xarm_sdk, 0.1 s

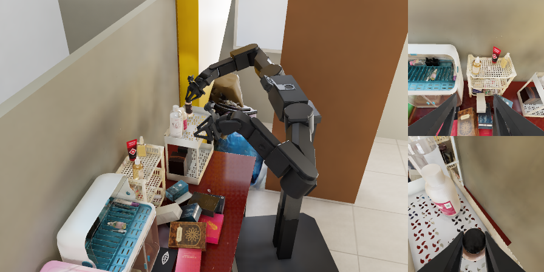R 430 -405 408, 67 46 -58, 56 -83 0, 26. L 437 272 635, 85 -32 -42, -35 -94 0, 46. Camera 552 1504 1459, -9 -82 -56, -99 11 0
right.set_servo_cartesian([430.0, -404.8, 408.3, 179.8, -54.7, 34.4])
right.set_gripper_position(217)
left.set_servo_cartesian([437.2, 272.0, 635.2, -180.0, -64.9, -20.5])
left.set_gripper_position(393)

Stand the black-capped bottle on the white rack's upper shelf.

right.set_servo_cartesian([430.2, -404.6, 406.0, 179.8, -55.1, 34.6])
right.set_gripper_position(120)
left.set_servo_cartesian([437.2, 271.8, 635.2, -179.9, -65.0, -20.6])
left.set_gripper_position(397)
